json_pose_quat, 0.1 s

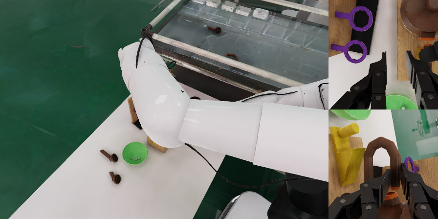R 485 84 134, 72 57 -38, 53 -10 84, 12. L 534 93 193, 18 -30 -94, -97 -19 -12, 22. Camera 135 486 928, 40 -46 -79, -75 -66 0
{"right": {"position": [0.485, 0.084, 0.134], "rotation": [0.133, 0.509, 0.658, 0.539], "gripper": 0.012}, "left": {"position": [0.534, 0.093, 0.193], "rotation": [0.057, 0.752, -0.635, 0.165], "gripper": 0.022}}

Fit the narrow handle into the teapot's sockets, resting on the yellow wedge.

{"right": {"position": [0.484, 0.082, 0.127], "rotation": [0.136, 0.511, 0.656, 0.538], "gripper": 0.009}}
